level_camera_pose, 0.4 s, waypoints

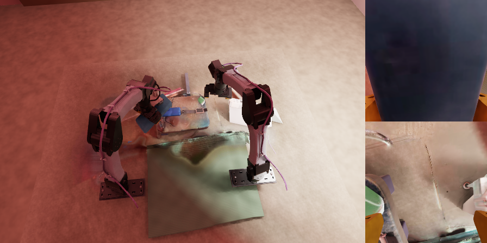R 178 898 621, 3 98 17, 100 -1 -9, 92. L -185 866 478, 1 100 1, 81 0 -59, 79. Camera 948, -1 89 46, 100 2 0
R545725405503598517600499491092 L454717370501600501581500441079

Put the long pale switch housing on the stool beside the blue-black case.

R555719405514598513588494452093 L469710371507600504552500414060
